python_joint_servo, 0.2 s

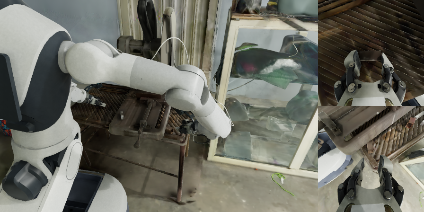R joints -100 -7 45 -61 -63 -39 -53, 288 -487 75, 53 66 -54, 78 -62 0, 39. L joints 54 -70 -8 -72 29 29 -12, 489 44 21, 68 -30 -67, -40 -92 1, 60. Camera -541 -567 749, 81 18 -55, 22 -98 -1
right.servo_j([-1.754, -0.114, 0.789, -1.072, -1.099, -0.682, -0.931])
right.gripper.move(0.039)
left.servo_j([0.943, -1.214, -0.145, -1.256, 0.504, 0.500, -0.211])
left.gripper.move(0.060)

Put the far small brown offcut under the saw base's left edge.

right.gripper.move(0.040)
left.servo_j([0.929, -1.185, -0.134, -1.305, 0.517, 0.491, -0.226])
left.gripper.move(0.020)
